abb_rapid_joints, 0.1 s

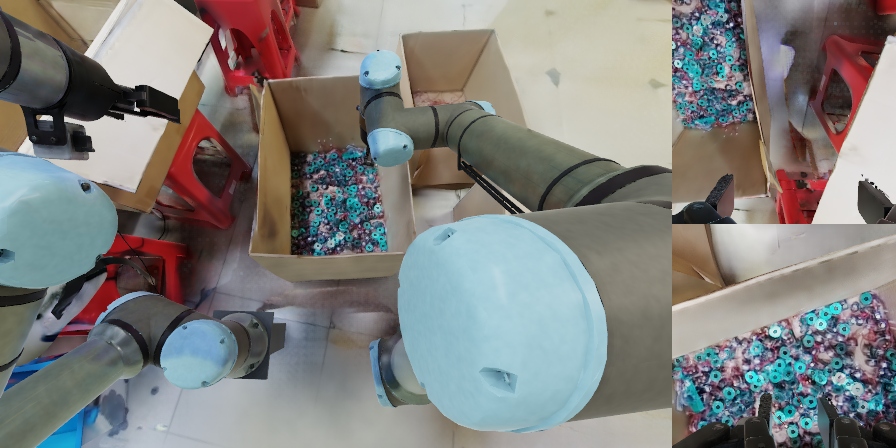R joints 98 -76 112 -129 -95 -67, 506 -81 478, 5 -8 -100, -97 25 -6, 35. L joints 72 -126 113 -103 -82 -14, 375 325 796, 45 2 -89, 2 100 3, 87. Camera 68 5 1151, 33 2 -94, 3 -100 -1
T_ROB_R: MoveAbsJ [97.8,-76.3,112.4,-128.8,-94.7,-67.0], vmax, fine, tool0;
T_ROB_R: g_MoveTo 35.0;
T_ROB_L: MoveAbsJ [72.2,-125.7,112.9,-103.3,-81.6,-13.7], vmax, fine, tool0;
T_ROB_L: g_MoveTo 87.2;

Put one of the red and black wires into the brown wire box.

T_ROB_R: MoveAbsJ [102.7,-67.9,110.4,-134.6,-94.0,-72.0], vmax, fine, tool0;
T_ROB_R: g_MoveTo 30.5;
